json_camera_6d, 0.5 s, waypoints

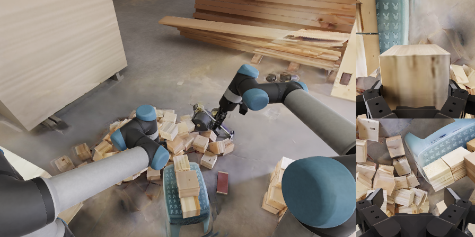R 179 21 893, -34 71 62, -30 54 -79, 85. L -120 179 913, 1 71 71, -98 13 -11, 72. Camera 1226, -2 -71 -71
{"right": {"position": [0.179, 0.021, 0.893], "rotation": [0.894, 0.448, -0.032, -0.298, 0.540, -0.787], "gripper": 0.085}, "left": {"position": [-0.120, 0.179, 0.913], "rotation": [0.174, 0.696, -0.696, -0.985, 0.133, -0.113], "gripper": 0.072}}

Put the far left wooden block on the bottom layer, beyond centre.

{"right": {"position": [0.179, 0.021, 0.892], "rotation": [0.894, 0.447, -0.031, -0.297, 0.540, -0.787], "gripper": 0.085}, "left": {"position": [0.020, 0.185, 0.879], "rotation": [0.159, 0.696, -0.700, -0.987, 0.127, -0.098], "gripper": 0.031}}
